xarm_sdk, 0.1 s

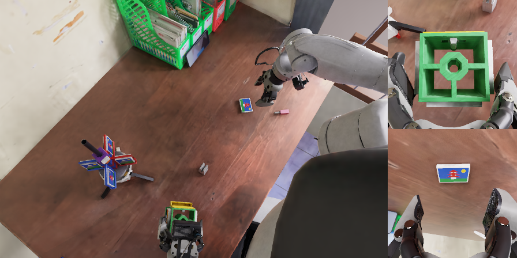R 157 -518 80, 23 12 -97, -44 90 0, 81. L 271 -23 119, 38 -76 -53, -93 -28 -25, 102. Camera 229 -14 903, 12 -34 -93, -94 -34 0
right.set_servo_cartesian([157.4, -518.4, 80.4, 179.8, 14.9, -153.7])
right.set_gripper_position(571)
left.set_servo_cartesian([270.6, -22.6, 119.0, -154.4, -54.2, -94.3])
left.set_gripper_position(717)

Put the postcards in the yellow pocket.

right.set_servo_cartesian([158.1, -518.1, 76.0, 179.8, 14.7, -153.8])
right.set_gripper_position(579)
left.set_servo_cartesian([270.7, -22.6, 119.1, -154.5, -54.2, -94.3])
left.set_gripper_position(434)
